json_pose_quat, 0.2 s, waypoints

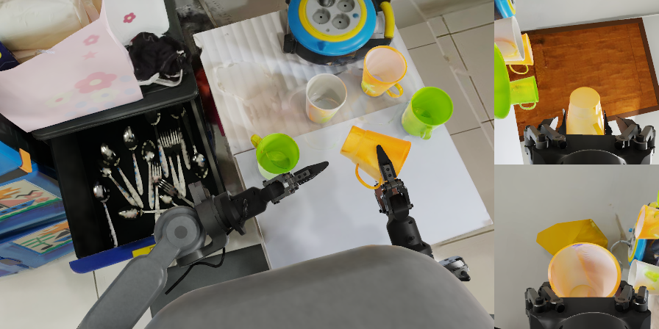R 296 -300 199, 98 5 18, 19 -18 -97, 81. L 298 -209 185, 18 -96 21, -19 17 97, 89. Camera 105 -20 982, 28 -7 -96, -25 -97 0
{"right": {"position": [0.296, -0.300, 0.199], "rotation": [0.505, -0.503, 0.395, -0.579], "gripper": 0.081}, "left": {"position": [0.298, -0.209, 0.185], "rotation": [0.766, 0.630, 0.009, 0.129], "gripper": 0.089}}

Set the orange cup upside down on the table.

{"right": {"rotation": [0.505, -0.503, 0.396, -0.579], "gripper": 0.071}, "left": {"position": [0.297, -0.210, 0.185]}}
